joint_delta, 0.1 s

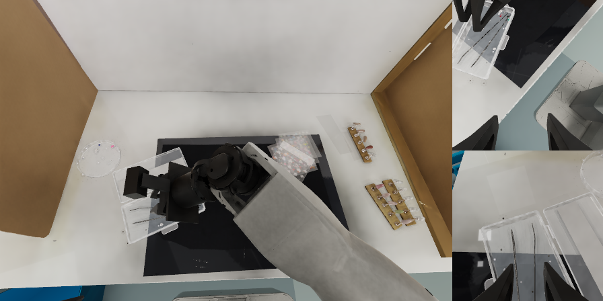R joints -12 -11 45 96 22 -35 61, 406 194 68, -5 71 -71, 100 5 -2, 27. L joints -48 11 22 -138 -23 28 70, 235 258 136, 41 -50 -77, -76 -64 1, 43. Camera 297 84 508, 46 -7 -88, -3 -100 6

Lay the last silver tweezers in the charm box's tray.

R485495498539500467519520 L500500500500500500500501
